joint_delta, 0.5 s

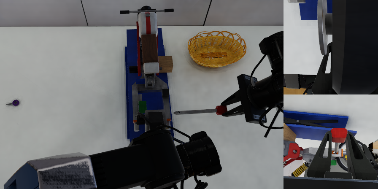R joints 11 107 -83 58 31 98, 285 -186 119, 3 51 -86, -100 -7 -7, 22. L joints -71 126 -109 68 21 -74, 178 -15 81, 35 2 -94, 7 -100 0, 22. Camera 37 12 684, 45 1 -89, 2 -100 0

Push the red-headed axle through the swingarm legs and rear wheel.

R500500500500500500493 L528516465514495528478
